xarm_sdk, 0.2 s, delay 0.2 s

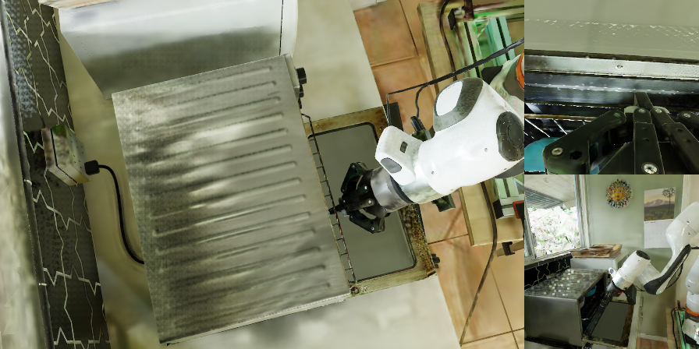R 478 249 134, 61 5 -79, -13 99 -3, 0. Camera 636 445 1153, -3 -26 -96, -99 12 0
arm.set_servo_cartesian([477.9, 249.5, 134.1, -177.7, 37.8, -171.3])
arm.set_gripper_position(0)

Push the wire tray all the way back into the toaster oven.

arm.set_servo_cartesian([524.5, 263.6, 140.2, -179.7, 38.7, -173.1])
